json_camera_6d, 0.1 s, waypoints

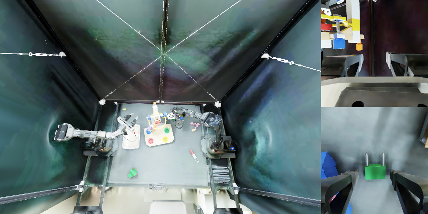R 129 111 1314, -2 44 90, -94 28 -16, 45. L -200 70 1055, 58 -59 56, -80 -55 25, 38. Camera 1240, 2 -44 -90
{"right": {"position": [0.129, 0.111, 1.314], "rotation": [0.327, 0.851, -0.411, -0.945, 0.284, -0.164], "gripper": 0.045}, "left": {"position": [-0.200, 0.070, 1.055], "rotation": [-0.161, 0.594, 0.788, -0.798, -0.548, 0.250], "gripper": 0.038}}

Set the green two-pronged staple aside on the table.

{"right": {"position": [0.129, 0.111, 1.314], "rotation": [0.331, 0.852, -0.406, -0.943, 0.285, -0.169], "gripper": 0.041}, "left": {"position": [-0.200, 0.070, 1.055], "rotation": [-0.162, 0.594, 0.788, -0.799, -0.548, 0.249], "gripper": 0.039}}
